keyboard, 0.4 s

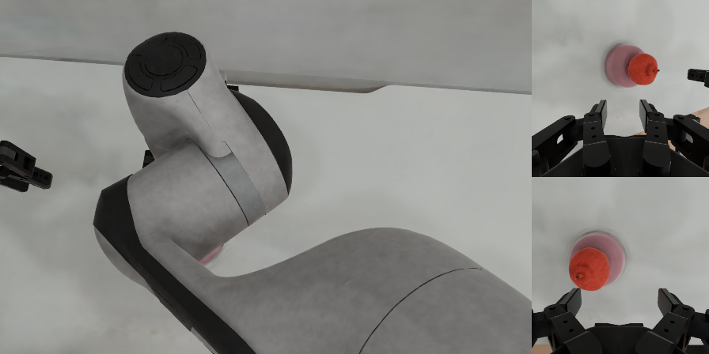R -82 720 243, 0 100 0, 100 0 -8, 85. L -313 676 240, 50 87 -4, 86 -50 -7, 38. Camera 951, 0 94 34, 100 0 0

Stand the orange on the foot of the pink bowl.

esc
